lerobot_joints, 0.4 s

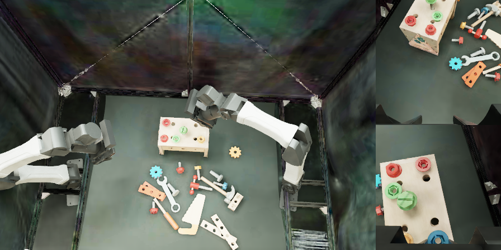R joints -22 106 101 -54 -8 -15, 218 -85 175, 16 52 -84, 97 -25 3, 30. L joints 10 55 71 -70 0 0, 65 274 224, 19 -55 -81, -94 -34 0, 48. Camera -274 -38 1347, 38 1 -93, 2 -100 0
{"right_j1.pos": -21.6, "right_j2.pos": 105.6, "right_j3.pos": 101.5, "right_j4.pos": -54.1, "right_j5.pos": -8.0, "right_j6.pos": -15.5, "right_grip.pos": 40, "left_j1.pos": 10.4, "left_j2.pos": 55.1, "left_j3.pos": 70.8, "left_j4.pos": -70.0, "left_j5.pos": 0.4, "left_j6.pos": 0.1, "left_grip.pos": 65}

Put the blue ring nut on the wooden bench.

{"right_j1.pos": -21.9, "right_j2.pos": 107.0, "right_j3.pos": 98.2, "right_j4.pos": -52.4, "right_j5.pos": -8.8, "right_j6.pos": -15.8, "right_grip.pos": 0, "left_j1.pos": 10.4, "left_j2.pos": 55.1, "left_j3.pos": 70.8, "left_j4.pos": -70.0, "left_j5.pos": 0.4, "left_j6.pos": 0.1, "left_grip.pos": 66}
